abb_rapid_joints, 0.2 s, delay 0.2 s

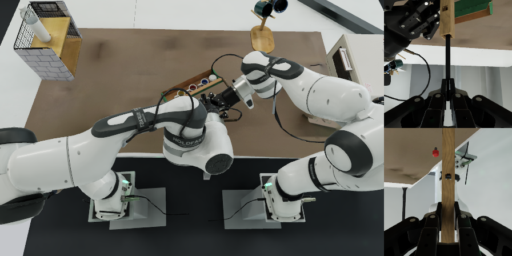R joints 19 -15 8 -148 72 104 48, 246 -24 190, -44 80 -41, -87 -49 0, 18. L joints -47 -26 -37 -130 47 109 78, 237 -16 350, 86 8 -51, -10 99 -2, 7. Camera -203 21 1079, 40 0 -92, 1 -100 0
T_ROB_R: MoveAbsJ [19.2,-14.5,7.8,-147.7,72.3,103.7,48.2], vmax, fine, tool0;
T_ROB_R: g_MoveTo 18.5;
T_ROB_L: MoveAbsJ [-47.4,-26.4,-37.5,-129.5,46.8,109.3,78.3], vmax, fine, tool0;
T_ROB_L: g_MoveTo 6.9;

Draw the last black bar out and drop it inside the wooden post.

T_ROB_R: MoveAbsJ [19.2,-14.6,8.0,-147.8,71.8,104.1,48.3], vmax, fine, tool0;
T_ROB_R: g_MoveTo 0.4;
T_ROB_L: MoveAbsJ [-47.4,-26.1,-37.6,-130.5,47.2,110.0,77.3], vmax, fine, tool0;
T_ROB_L: g_MoveTo 0.3;
